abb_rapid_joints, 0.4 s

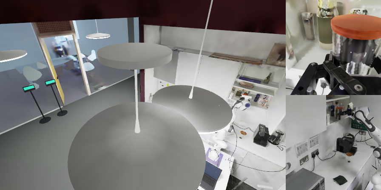R joints -25 -10 8 -71 40 131 146, 592 -71 767, 96 20 -20, 20 -98 1, 73. Camera -2002 22 2045, 65 54 -53, 64 -77 0
MoveAbsJ [-25.2,-9.6,7.7,-70.6,39.6,131.1,146.4], vmax, fine, tool0;
g_MoveTo 73.3;

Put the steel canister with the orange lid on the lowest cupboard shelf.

MoveAbsJ [-22.1,7.6,12.9,-52.4,27.1,134.1,154.7], vmax, fine, tool0;
g_MoveTo 33.6;
